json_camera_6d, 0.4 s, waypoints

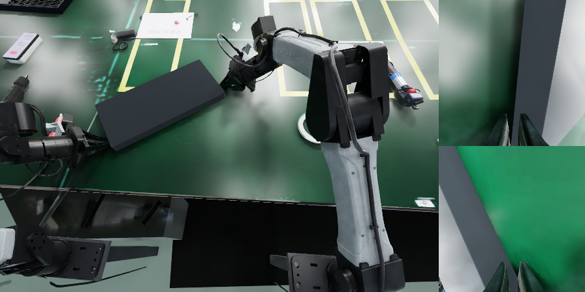R 15 -196 659, -71 20 67, 69 41 60, 10. L -326 -8 579, 55 -11 83, 53 -72 -45, 10. Camera 521, -3 -44 -90
{"right": {"position": [0.015, -0.196, 0.659], "rotation": [0.150, -0.891, 0.429, 0.685, 0.407, 0.604], "gripper": 0.010}, "left": {"position": [-0.326, -0.008, 0.579], "rotation": [-0.642, -0.690, 0.334, 0.534, -0.715, -0.451], "gripper": 0.010}}

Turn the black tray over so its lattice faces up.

{"right": {"position": [-0.006, -0.183, 0.642], "rotation": [0.125, -0.871, 0.475, 0.694, 0.419, 0.585], "gripper": 0.009}, "left": {"position": [-0.316, -0.032, 0.562], "rotation": [-0.617, -0.717, 0.323, 0.508, -0.677, -0.532], "gripper": 0.009}}
